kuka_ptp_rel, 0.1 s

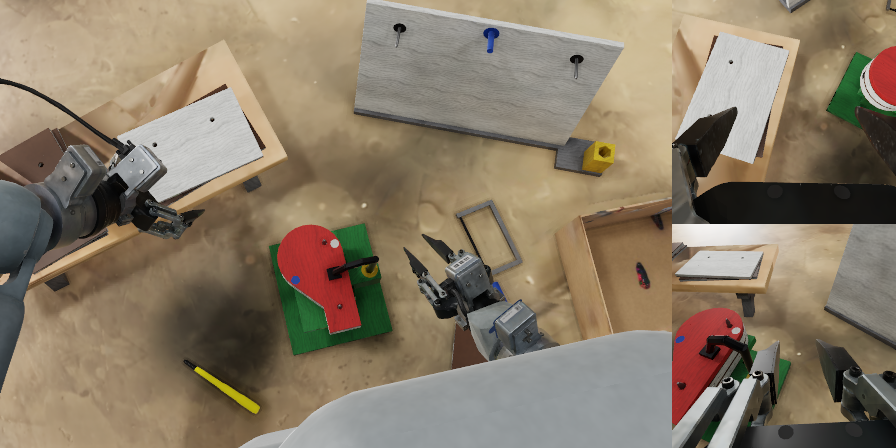R joints -109 62 12 117 8 -3 5, 280 -109 220, 79 34 -51, 40 -92 0, 32. L joints 59 -37 -11 -104 -13 38 50, 424 198 260, 28 -51 -81, -86 -50 2, 95. Camera 112 45 1191, 22 -5 -97, -21 -98 0

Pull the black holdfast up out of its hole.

R: PTP_REL {A1 -0.84, A2 -0.16, A3 -1.17, A4 -0.59, A5 -1.26, A6 1.70, A7 0.07}
R: GRIP(31.6)
L: PTP_REL {A1 -8.32, A2 -2.01, A3 6.35, A4 5.08, A5 3.19, A6 -3.12, A7 7.63}
L: GRIP(95.0)
